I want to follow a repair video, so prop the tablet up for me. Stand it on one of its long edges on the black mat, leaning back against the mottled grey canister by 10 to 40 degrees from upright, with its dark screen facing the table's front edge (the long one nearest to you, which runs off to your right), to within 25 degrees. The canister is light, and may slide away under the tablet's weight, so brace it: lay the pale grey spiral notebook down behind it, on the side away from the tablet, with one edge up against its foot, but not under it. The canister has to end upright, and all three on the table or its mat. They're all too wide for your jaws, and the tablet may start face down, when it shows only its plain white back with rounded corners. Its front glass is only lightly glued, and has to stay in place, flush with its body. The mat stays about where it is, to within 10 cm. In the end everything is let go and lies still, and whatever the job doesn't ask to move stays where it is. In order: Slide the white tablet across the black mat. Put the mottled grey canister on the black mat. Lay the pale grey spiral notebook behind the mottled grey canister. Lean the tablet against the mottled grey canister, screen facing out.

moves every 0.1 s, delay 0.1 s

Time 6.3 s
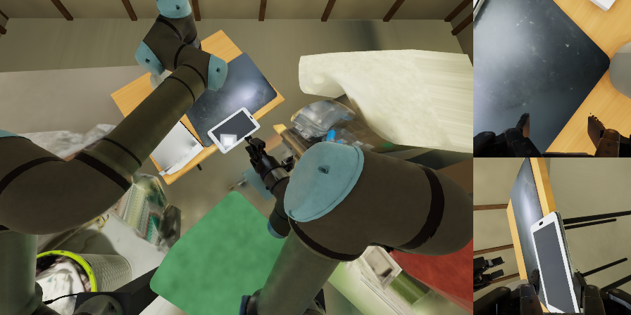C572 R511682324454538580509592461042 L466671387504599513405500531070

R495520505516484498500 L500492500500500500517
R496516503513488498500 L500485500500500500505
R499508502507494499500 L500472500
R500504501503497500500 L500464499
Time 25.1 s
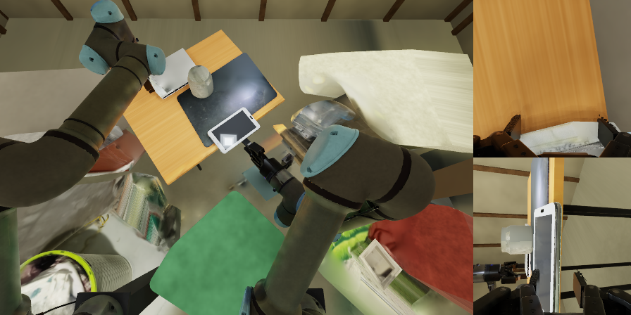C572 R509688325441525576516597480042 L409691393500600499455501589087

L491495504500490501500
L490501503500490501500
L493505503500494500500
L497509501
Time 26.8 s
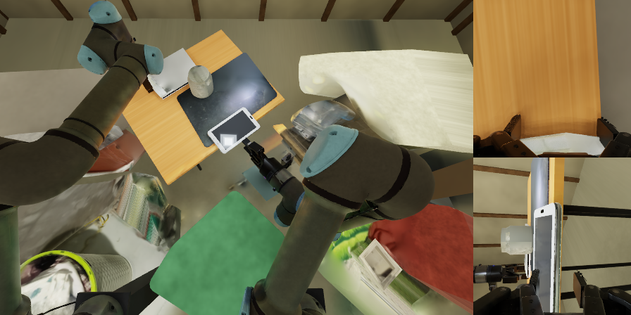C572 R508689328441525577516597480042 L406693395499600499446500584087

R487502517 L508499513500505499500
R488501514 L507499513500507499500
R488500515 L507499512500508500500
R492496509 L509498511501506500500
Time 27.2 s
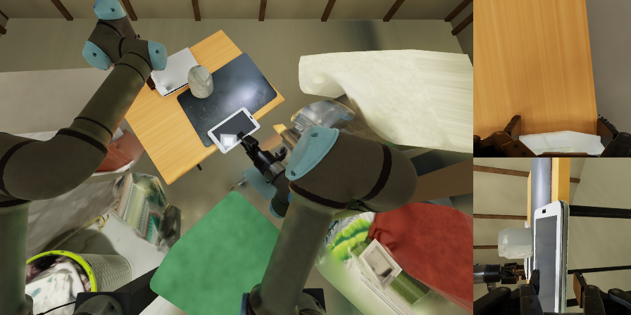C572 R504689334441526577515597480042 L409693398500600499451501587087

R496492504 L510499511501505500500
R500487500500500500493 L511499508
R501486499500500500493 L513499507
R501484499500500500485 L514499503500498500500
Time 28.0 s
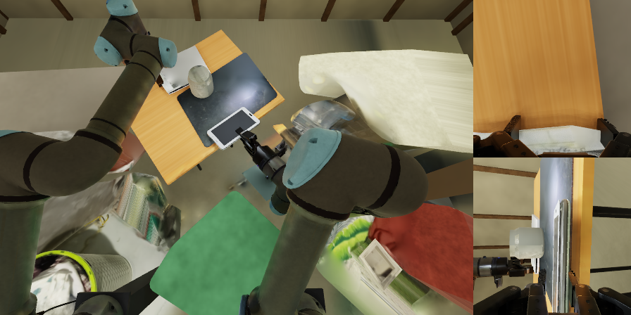C572 R503682335442526577515597480027 L417693402500600499451501587087

R500500500500500500474 L514498498500493500500
R500500500500500500475 L514499498501492500500
R500500500500500500486 L515498498501491500500
R500500500500500500487 L510497499501494500500
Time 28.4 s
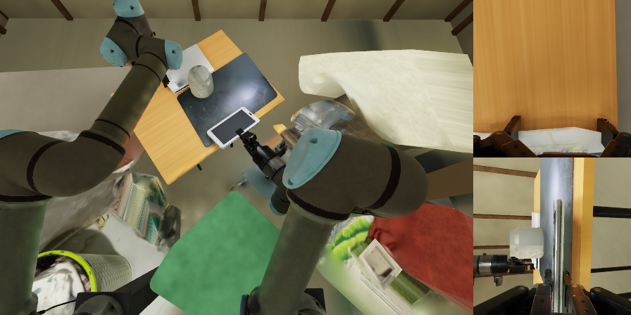C572 R503682335442526577515597480014 L423693401500600499442501581087

R500500500500500500487 L505497500
L500497500
L500497501
L500497501
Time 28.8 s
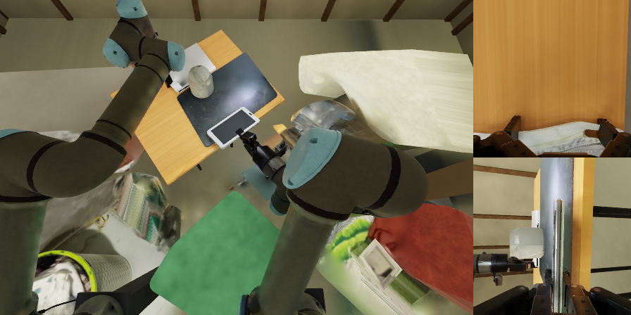C572 R503682335442526577515597480014 L424693400500600499440501580087

L500497501
L500498501
L500498501
hold
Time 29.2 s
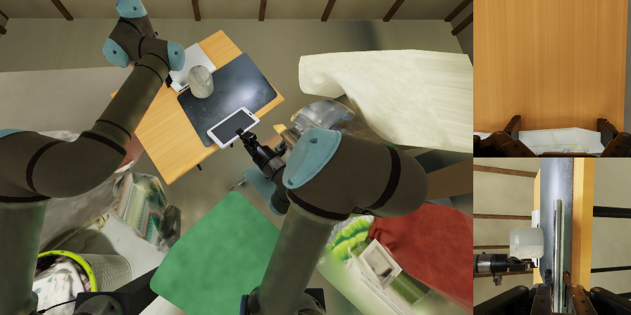C572 R503682335442526577515597480014 L424692401500600500440500580087

hold
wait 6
R499485502494500495490 L502500501
R498469504488500490490 L505500502
R491458507478506483490 L507501503
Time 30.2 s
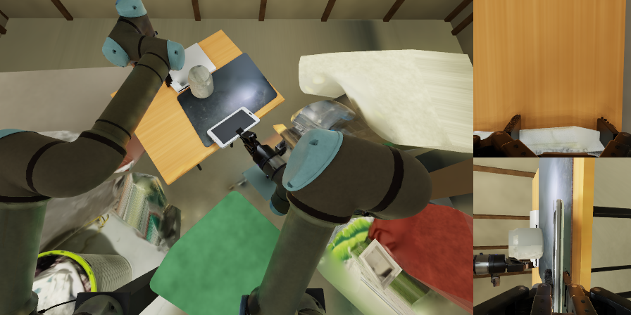C572 R503679335442531576518595475013 L424692401500600500440500580087

R486460508473512480490 L507503502499501500500
R479468506472523482490 L504503501
R479474506475530486490 L502502500
R478483507478536492490 L496498496
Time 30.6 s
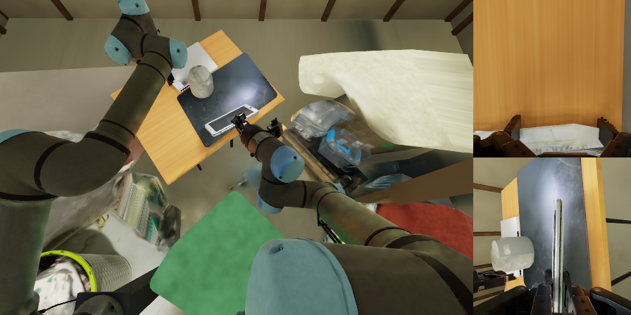C572 R497666338471568568527574438013 L426691402500600499441500580087

R479483509479537494490 L492492492
R482488511481539497490 L486476485
R483488513481539499490 L484464481
R487491515483540502490 L479459466
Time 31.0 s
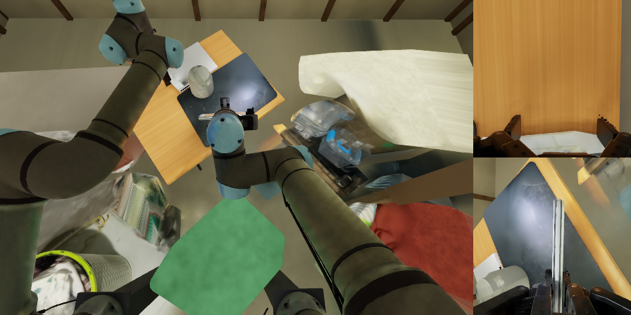C572 R491662341501583556499556417013 L423687398500600499441501581087

R489493516483540504490 L475462453
R492495516486541505490 L471463443
R494496516487541507490 L471464443
R497498514489541508490 L471464444
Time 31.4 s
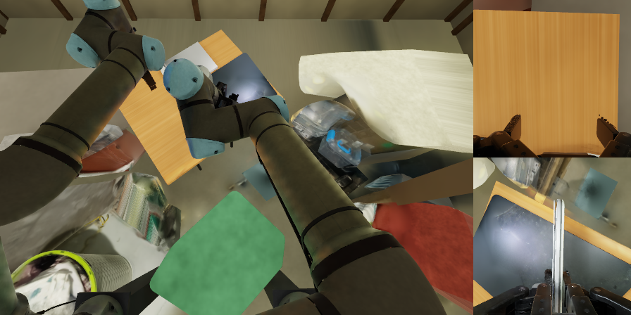C572 R488659347519593532454537419013 L414673382500600499441501581087

R498498514490542509490 L471464443
R501499513493543508490 L471464443
R501500513495543507490 L471465443
R500501511497543505490 L471465444
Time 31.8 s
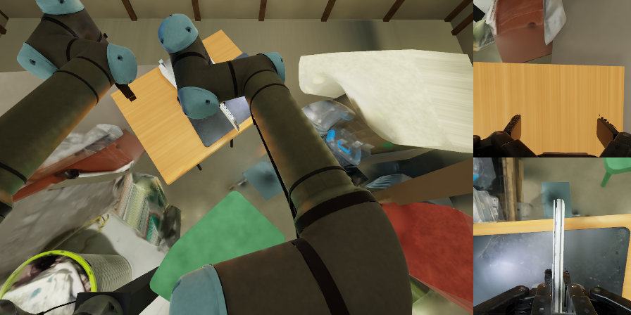C572 R487658351520597511416523451013 L403661362500600499441501581087

R498502510498543504490 L471464443
R497502509499544502490 L472466445
R498503509500544501490 L473468447
R497503510500544500490 L478475457
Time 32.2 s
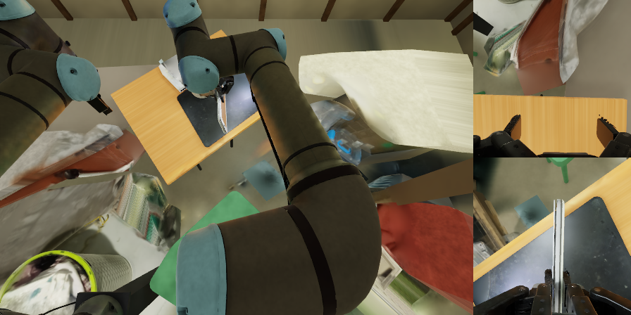C572 R486659356518598497402518509013 L392647339500600499441501581087

R497504510500544500490 L482479465
R496504513500544500490 L491489482
R496504513500544500490 L495495492
R490507521500537500490
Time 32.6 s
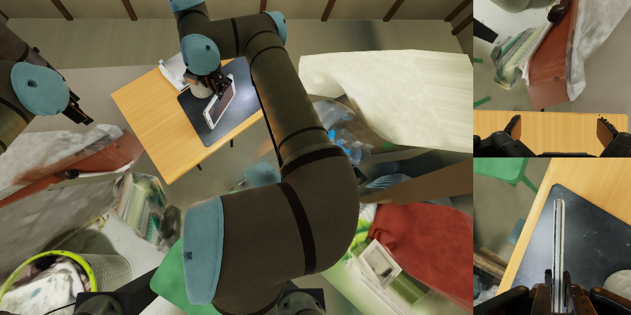C572 R485660359514598489418518554013 L387641331500600499441501580087

R484510528500531500490
R478512533500516500490
R476511530500507500490
R483507518
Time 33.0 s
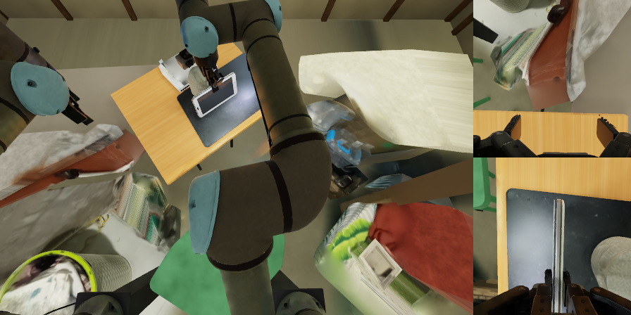C572 R479663371510598485440518578013 L387641331500600499441501580087

R493504507
hold
hold
R499498500
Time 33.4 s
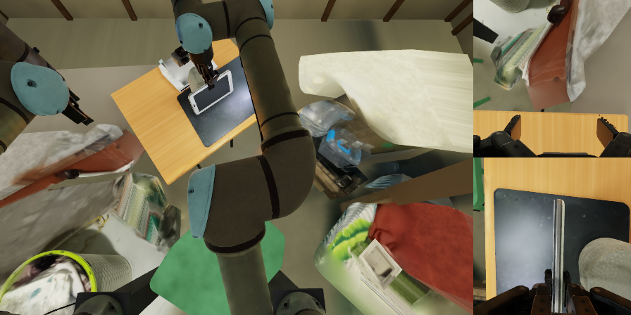C572 R477664372510598485440518578013 L387642331500600499441501580087

R499498500
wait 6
R500503503
R499506505500499499490
R499509505
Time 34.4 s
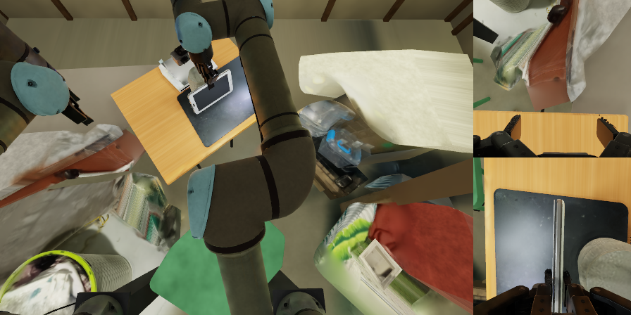C572 R477664373510598486440517578013 L387642331500600499441501580087

R500511501
R500507500499500500514
R500505499499500500511
R500502500500500500511
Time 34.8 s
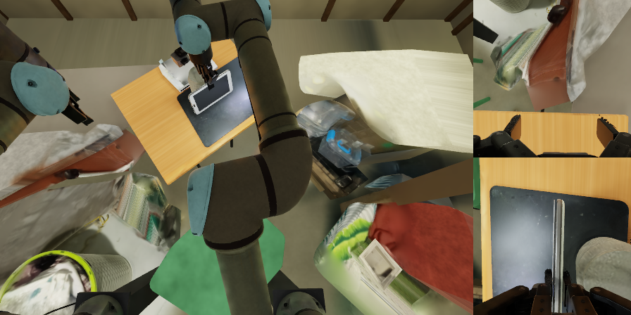C572 R476665374511598486439518578022 L387642331500600499441501580087

R501504499
R500497501
R499491501
R497493504501500501500
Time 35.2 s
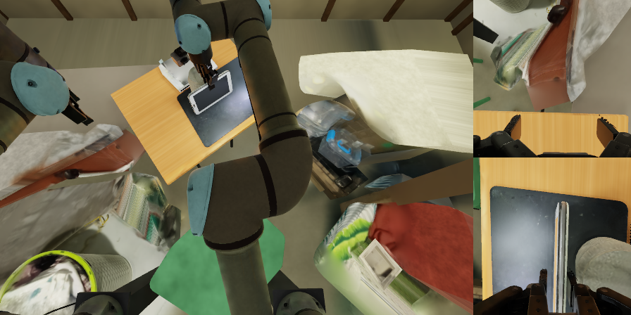C572 R477665374511598486439518578024 L387642331500600499441501580087

R495501506502500502500
R493504508503500503500
R494504508503499503500
R495503507503499503500
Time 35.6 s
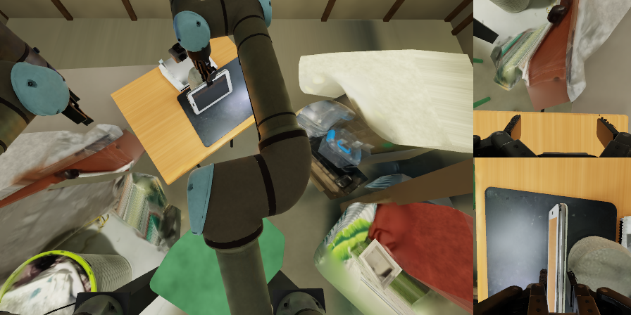C572 R475663376508599489439514578024 L387642331500600499441501580087

R495502507503500502500
R497494504
R499487502
R502478497499500500515
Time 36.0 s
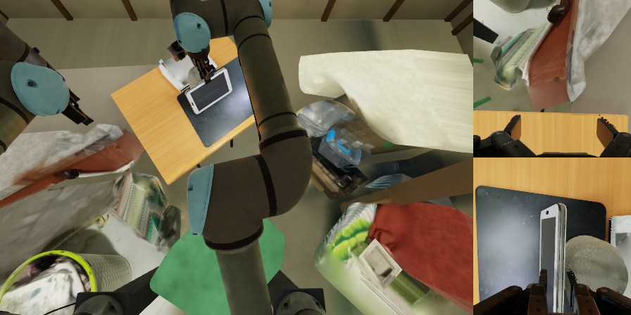C572 R473661378506600492439510578024 L387642331500600499441501580087

R505473494499500500515
R510467488499500500524
R515464484500500500512
R515467483500500500515
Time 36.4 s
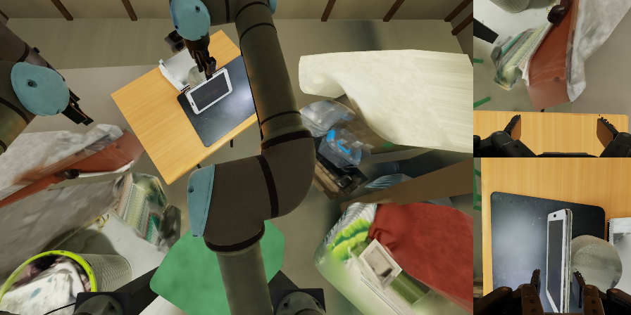C572 R475651375506599491439511578045 L387642331500600499441501580087

R513473486500500500506
R507486493500500500506
R504495497
R501502500
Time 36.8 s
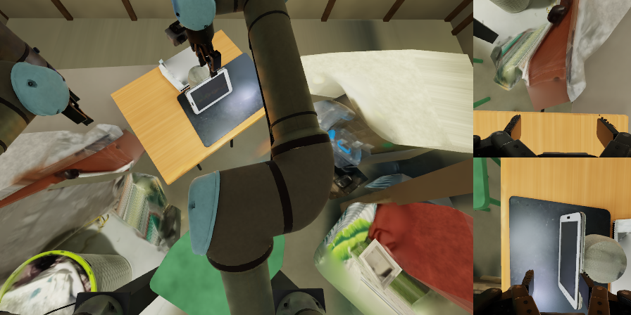C572 R478642371506599491439510578056 L387642331500600499441501580087

R501502500
R501502500
R501502500
hold
hold
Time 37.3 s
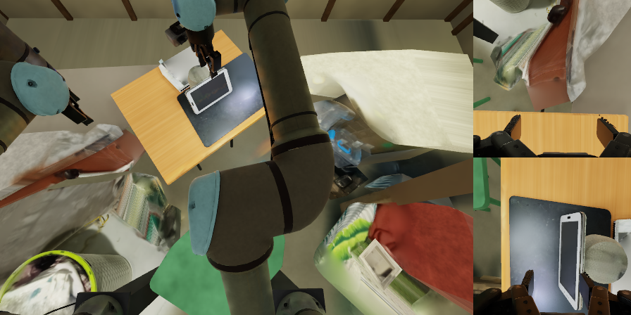C572 R479643371506599491439510578056 L387642331500600499441501580087

hold
hold
hold
hold
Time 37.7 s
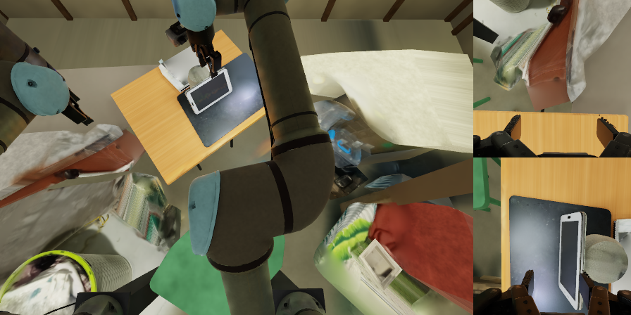C572 R479643371506599491439510578056 L387642331500600499441501580087

hold
hold
hold
hold
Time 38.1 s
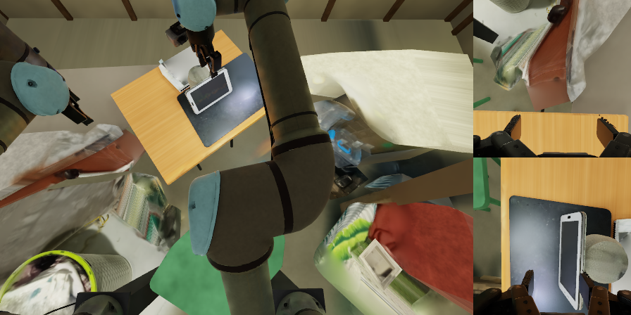C572 R479643371506599491439510578056 L387642331500600499441501580087

hold
hold
hold
hold
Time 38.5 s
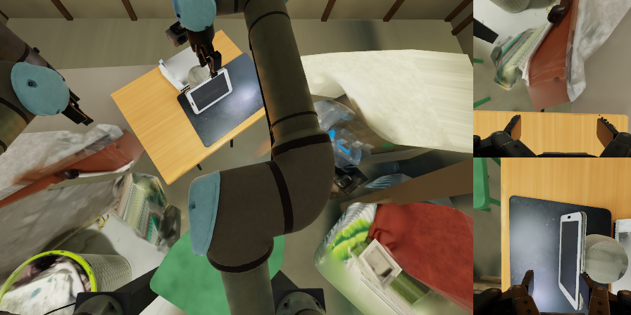C572 R479643371506599491439510578056 L387642331500600499441501580087

done
